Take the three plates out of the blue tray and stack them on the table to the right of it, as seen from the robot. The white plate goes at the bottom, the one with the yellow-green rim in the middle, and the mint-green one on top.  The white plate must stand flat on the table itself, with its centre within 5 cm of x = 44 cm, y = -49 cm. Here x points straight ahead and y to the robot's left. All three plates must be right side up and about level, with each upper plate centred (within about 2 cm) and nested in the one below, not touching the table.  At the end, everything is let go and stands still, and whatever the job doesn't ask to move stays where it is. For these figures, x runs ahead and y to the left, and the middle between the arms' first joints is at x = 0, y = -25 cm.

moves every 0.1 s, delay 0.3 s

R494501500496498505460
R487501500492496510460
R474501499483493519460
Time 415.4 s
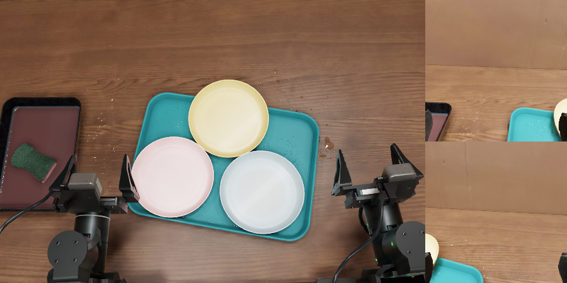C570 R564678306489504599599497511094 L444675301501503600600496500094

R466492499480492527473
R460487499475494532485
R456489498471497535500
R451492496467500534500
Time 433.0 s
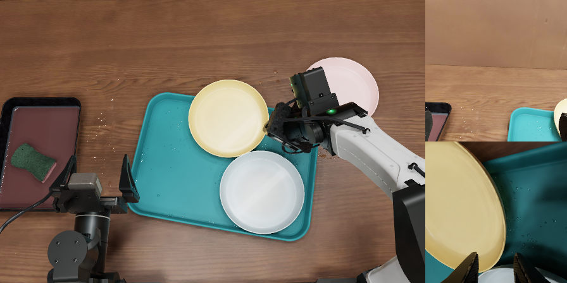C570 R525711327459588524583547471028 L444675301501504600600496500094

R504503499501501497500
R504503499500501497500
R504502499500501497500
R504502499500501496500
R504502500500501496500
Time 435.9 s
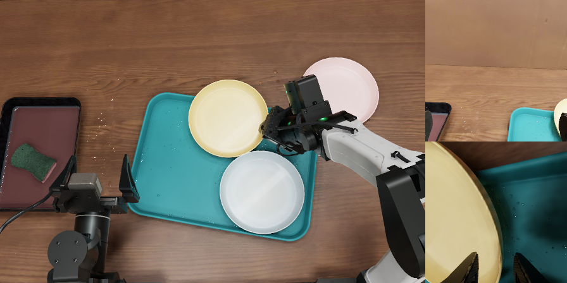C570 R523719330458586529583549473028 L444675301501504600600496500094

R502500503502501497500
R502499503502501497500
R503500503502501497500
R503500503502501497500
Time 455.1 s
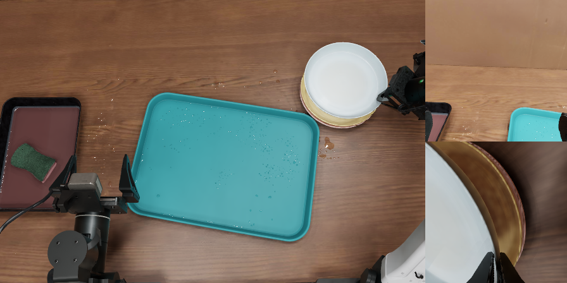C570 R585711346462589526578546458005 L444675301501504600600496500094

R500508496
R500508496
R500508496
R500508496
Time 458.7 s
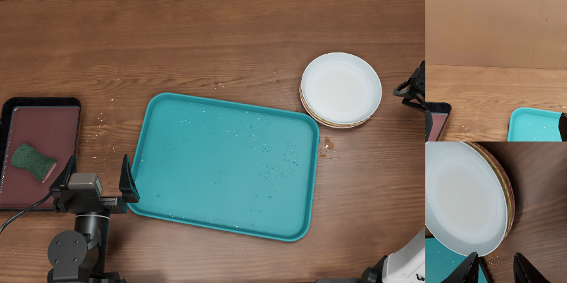C570 R591699342461589521577545454028 L444675301501504600600496500094

R506477504506499498500
R507478505507499497500
R507479505507500497500
R506479504507500498500
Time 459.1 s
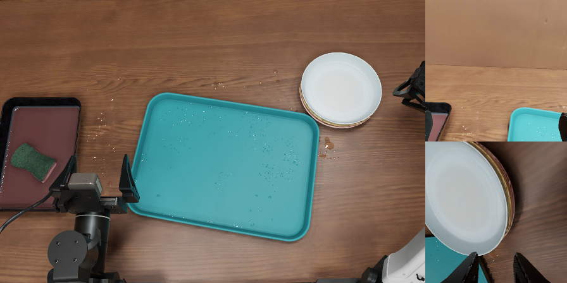C570 R591698341460589521577545454028 L444675301501504600600496500094

R506480503506500498500
R506480503506500498500
R506480503506500498500
R506480503506500498500
R506480503506500498500
R505481504506500498500
R504485504505499498500
R502492502
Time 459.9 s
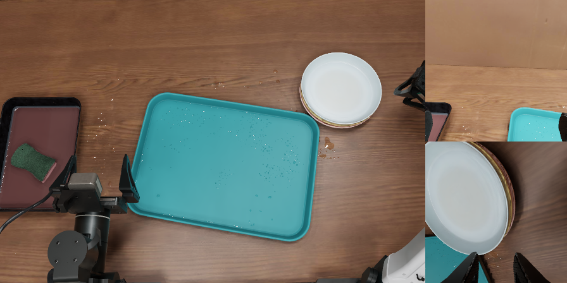C570 R591697342461589522577545455028 L444675301501504600600496500094

R501497501
hold
hold
hold
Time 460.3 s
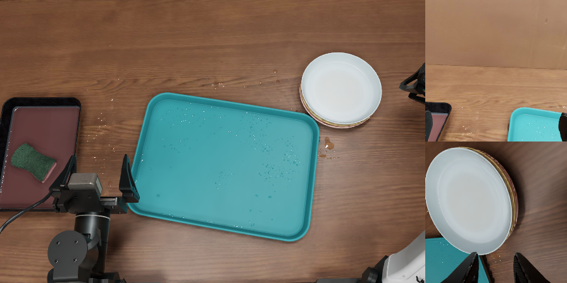C570 R592693343462589526578546457028 L444675301501504600600496500094

hold
hold
hold
hold
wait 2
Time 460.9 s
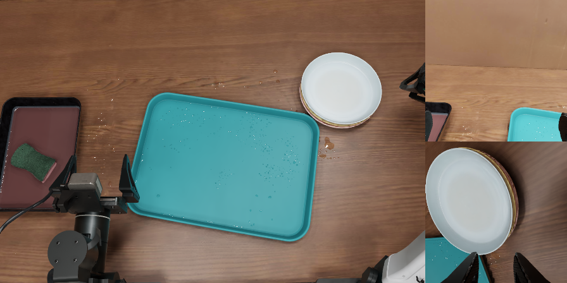C570 R592693343462589526578546458028 L444675301501504600600496500094

hold
hold
hold
hold
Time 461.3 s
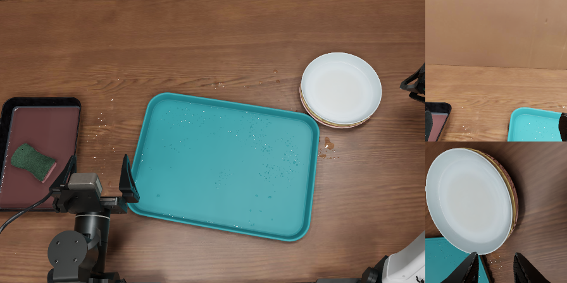C570 R592693343462589526578546458028 L444675301501504600600496500094

hold
hold
hold
hold
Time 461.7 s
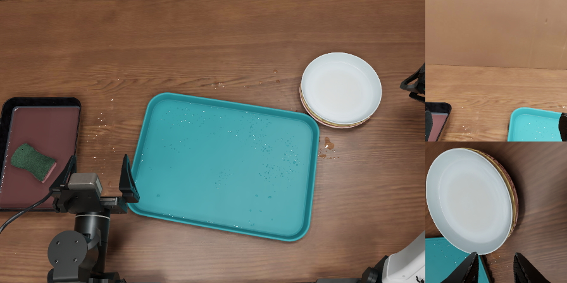C570 R592693343462589526578546458028 L444675301501504600600496500094

hold
hold
hold
hold
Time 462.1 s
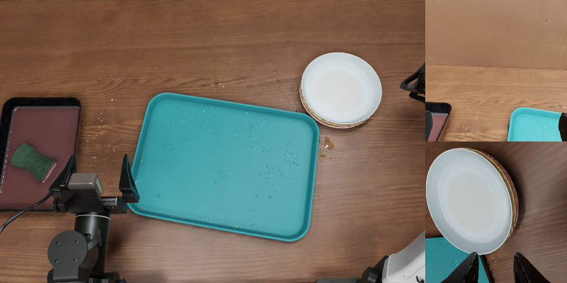C570 R593693343462589526578546458028 L444675301501504600600496500094

done
